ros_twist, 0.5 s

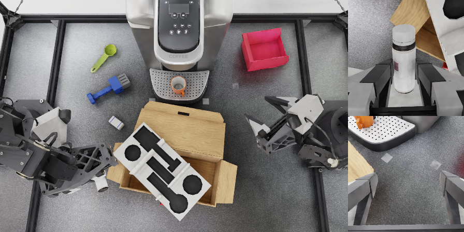R 43 -200 152, 67 56 -49, 63 -78 -1, 67. L -130 189 192, -5 -19 -98, 44 -89 15, 22. Camera -165 1 815, 27 2 -96, 1 -100 -2

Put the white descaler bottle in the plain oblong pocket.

right_twist: {linear: {x: 0.000, y: 0.000, z: 0.000}, angular: {x: 0.00, y: 0.00, z: 0.00}}
right_gripper: {position: 0.068}
left_twist: {linear: {x: 0.011, y: -0.116, z: 0.037}, angular: {x: 0.05, y: -0.04, z: 0.32}}
left_gripper: {position: 0.012}
